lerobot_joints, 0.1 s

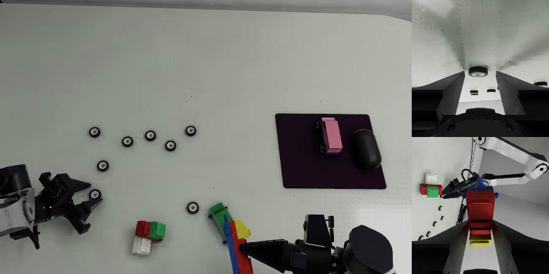R joints 25 57 11 37 -55 67, 161 -51 212, 15 99 -9, -25 12 96, 31. L joints 22 99 32 -1 40 59, 309 291 13, 50 -50 -71, 71 70 1, 46. Camera 23 16 885, 46 2 -89, 5 -100 1
{"right_j1.pos": 25.4, "right_j2.pos": 56.6, "right_j3.pos": 11.4, "right_j4.pos": 36.6, "right_j5.pos": -55.3, "right_j6.pos": 67.5, "right_grip.pos": 35, "left_j1.pos": 21.5, "left_j2.pos": 99.0, "left_j3.pos": 32.2, "left_j4.pos": -1.2, "left_j5.pos": 40.4, "left_j6.pos": 59.0, "left_grip.pos": 53}

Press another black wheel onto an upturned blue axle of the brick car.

{"right_j1.pos": 25.4, "right_j2.pos": 56.5, "right_j3.pos": 11.4, "right_j4.pos": 36.6, "right_j5.pos": -55.3, "right_j6.pos": 67.5, "right_grip.pos": 19, "left_j1.pos": 21.1, "left_j2.pos": 99.4, "left_j3.pos": 32.5, "left_j4.pos": -1.6, "left_j5.pos": 40.3, "left_j6.pos": 59.1, "left_grip.pos": 16}
